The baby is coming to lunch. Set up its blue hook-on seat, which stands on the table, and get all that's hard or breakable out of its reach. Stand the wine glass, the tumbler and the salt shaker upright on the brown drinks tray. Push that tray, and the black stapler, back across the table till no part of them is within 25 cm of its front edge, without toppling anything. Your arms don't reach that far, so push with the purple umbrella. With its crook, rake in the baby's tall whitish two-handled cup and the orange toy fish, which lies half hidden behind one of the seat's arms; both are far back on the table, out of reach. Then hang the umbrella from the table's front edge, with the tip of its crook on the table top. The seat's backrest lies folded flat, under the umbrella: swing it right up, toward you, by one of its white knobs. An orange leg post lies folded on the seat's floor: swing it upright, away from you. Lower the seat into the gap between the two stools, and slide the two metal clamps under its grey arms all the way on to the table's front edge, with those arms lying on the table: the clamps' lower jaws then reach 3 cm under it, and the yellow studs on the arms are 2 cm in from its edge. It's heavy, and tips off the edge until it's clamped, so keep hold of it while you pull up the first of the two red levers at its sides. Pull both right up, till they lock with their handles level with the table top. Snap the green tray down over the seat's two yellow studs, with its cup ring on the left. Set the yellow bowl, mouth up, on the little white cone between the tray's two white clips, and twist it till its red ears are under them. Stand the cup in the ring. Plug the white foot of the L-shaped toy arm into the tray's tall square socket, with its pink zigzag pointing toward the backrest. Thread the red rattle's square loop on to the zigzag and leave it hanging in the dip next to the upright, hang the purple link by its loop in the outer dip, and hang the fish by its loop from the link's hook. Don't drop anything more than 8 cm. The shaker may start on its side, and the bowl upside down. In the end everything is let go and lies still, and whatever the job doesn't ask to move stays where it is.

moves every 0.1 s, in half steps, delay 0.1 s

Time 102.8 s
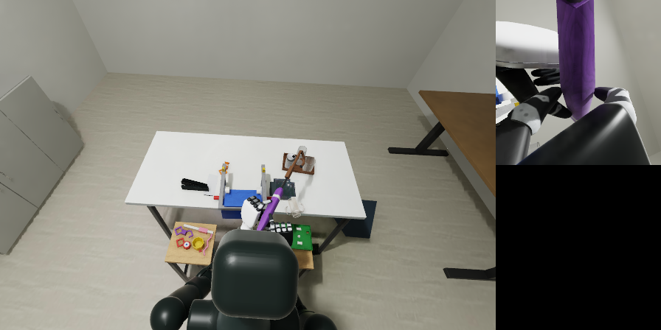C552 R522708344461470587529406481034e556778266 L527706358587464534457412518029e459771297

L502498498502500500487
L502496498502500500487
L500496498
L500498500
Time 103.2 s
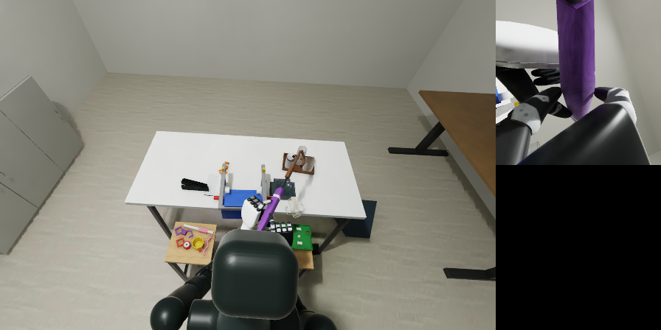C552 R523708344462470588529406481034e556778266 L527706358587464534456412518029e458770298

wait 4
R500500500500500500528
R500500500500500500528
R500500502500502500515
R500500500500502500505
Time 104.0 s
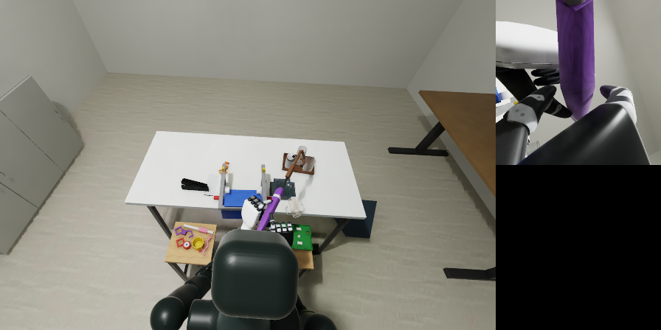C552 R523707344462470588529406481048e555778266 L527706358587464534456412518029e458770299

hold
hold
hold
R509502483
R518504467
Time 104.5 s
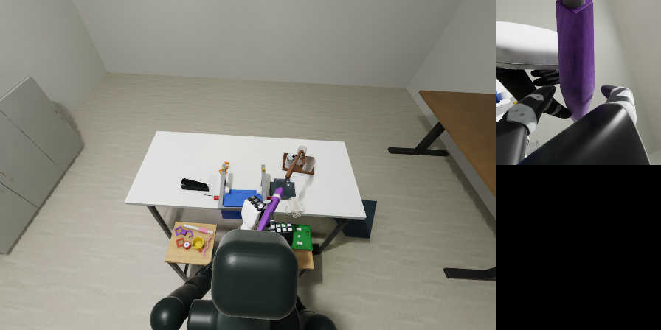C552 R523707344462470588529406480049e555779265 L527706358587464534456412518029e458770299

R514506475
R513508477
R512504473
R512504473
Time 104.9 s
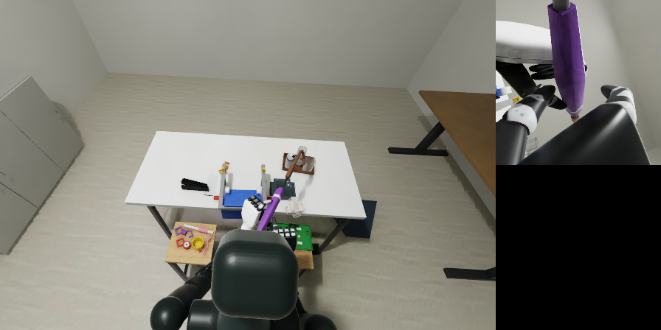C552 R526707339463469588530407479050e557779261 L528706358587464534456412518029e458770299

R511506479
R505506486
R503506488
R503504486
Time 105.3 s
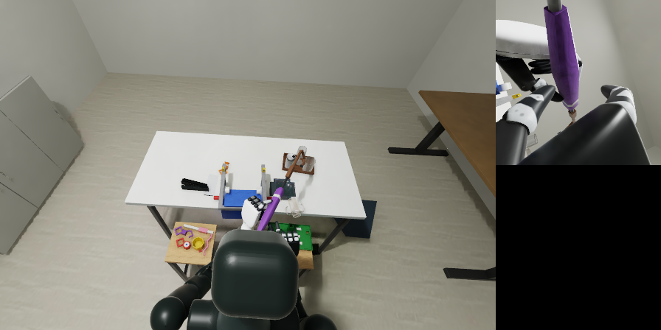C552 R528707335464469588529407479050e558779257 L528706358587464534456412518029e458770299

R505504486
R505504486
R503504488
R501502492
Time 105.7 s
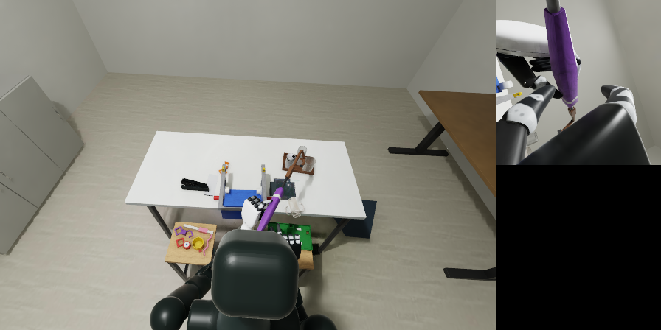C552 R529707333464469588529407479050e559779255 L528706358587464534456412518029e458770299

R498504496
R498504498
hold
hold
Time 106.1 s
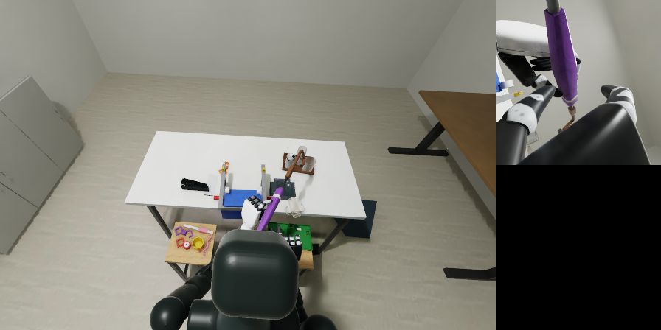C552 R529707332463469588529407480050e560779253 L528706358587464534456412518029e458770298

hold
R524506502494500498500 L471494492497500492490
R551510507490504499500 L443490484495498482490
R548508505492506497500 L447492483495498484490
R552510505492508497500 L443496486495496482490
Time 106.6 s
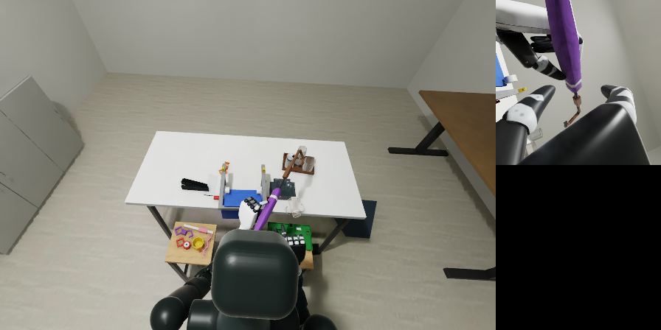C552 R534708333463473589529406484050e564779252 L523705356585460534452415519029e456772296

R567512508490510499500 L433496484493496480490
R577516511488510499500 L422492479492496476490e477518461
R551512507492508499500 L447498487495496484490e480512473
R551512507492508497500e527492484 L449502487495496486490
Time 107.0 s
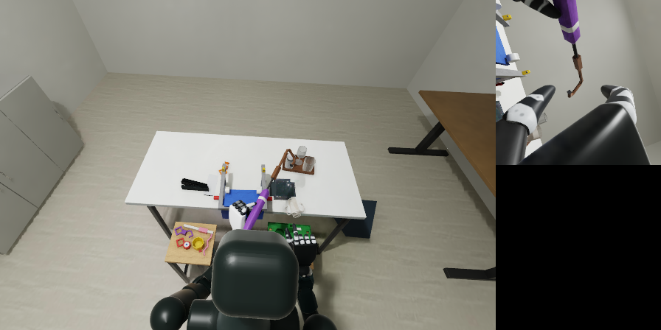C552 R545710334467479592528405488050e572777250 L510704353578451538440423522029e454775289

R565512510488508499500 L439504484493496482490
R573516511488510499500 L426500479493494478490
R548512505492508497500 L445504490493494486490
R550512505492508497500 L445506490493494486490
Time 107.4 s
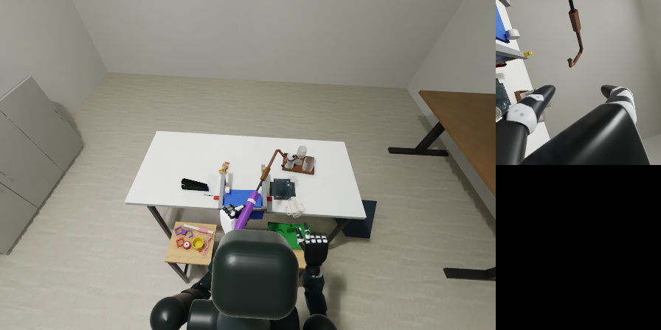C552 R557712336472485595528404493050e579775247 L500704350572444542432431524029e451777282

R565514510488508499500 L435510488491494483490
R577516511486510497500 L421510485491492481490
R551512507490508497500 L447510491493494488490
R553512507492508497500e525488488 L447512489493492488490
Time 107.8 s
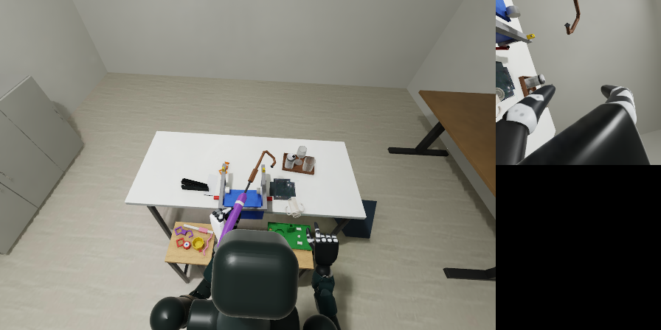C552 R568714337476491597527404498050e586772244 L489705348564440548424439525029e449779275

R567512510490508499500e529484486 L437516488491490485490
R575516511486510499500 L423516485491488483490
R547512507490506497500 L449514491491492489490
R549510507492506497500 L449516491493492490490e507502461
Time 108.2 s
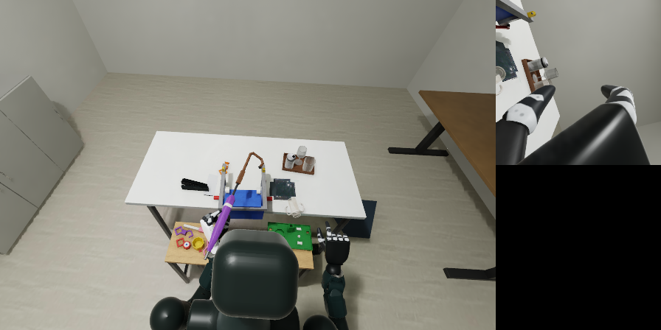C552 R579716339481498598527404503050e592769242 L477708346555437554418448524029e448780268

R565512508490508499500 L439520492491490487490
R577514509488510497500 L425524489489486483490
R548510505492506497500 L451518491491492489490
R549510507492506497500 L451518491493490490490
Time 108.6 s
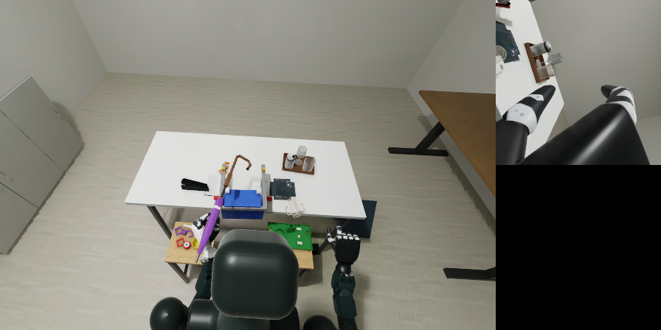C552 R591718340486504599528404508050e598766240 L466711345547436561412457521029e448781260

R563512508490508499500 L441524490491488489490
R575514509488510497500 L427528489489486487490
R549508507492506497500 L451520491491490491490
R534504506494504496500 L453522491491490493490e510496471
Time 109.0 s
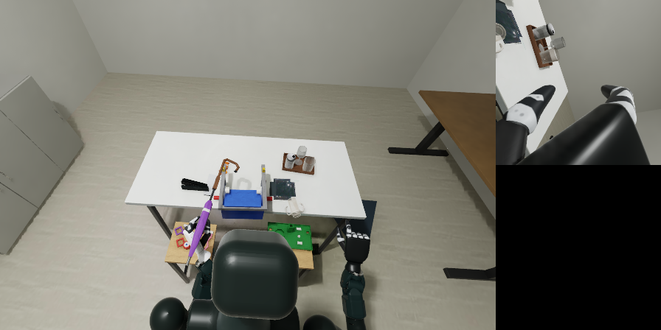C552 R602720342491510599528405513050e603762238 L456716344537437568408465517029e448780254

R534504504494504498500 L443528490491488489490e512496465
R540506503492506499500 L431534488489484487490
R528506504494504498500 L455522491493490492490
R512500501 L457526491492490495490
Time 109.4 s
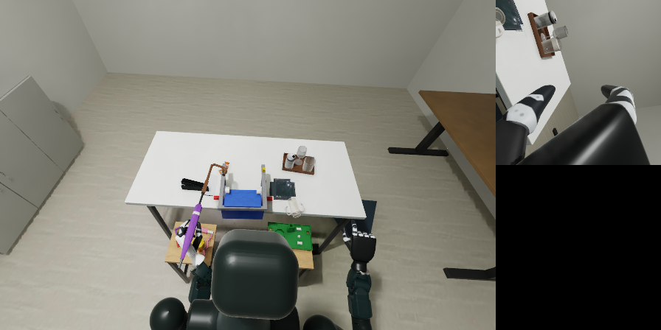C552 R608721343493515599527405516050e606759238 L445721343527440575405472512029e449780249

R504498500 L447536491489488491490
L435542490487486489490
L457530493492490495490
L459532493490490495490e511494479
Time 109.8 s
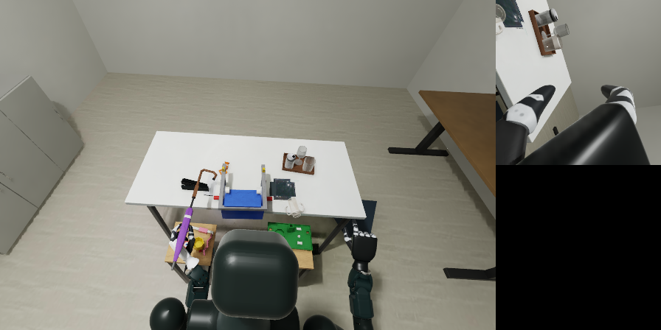C552 R609721343493515599527405516050e606759238 L436727342518443580402479507029e449779244

L451542491487490491490e514494475
L443550488487488489490
L463536490492492495490
L469536492490494495490
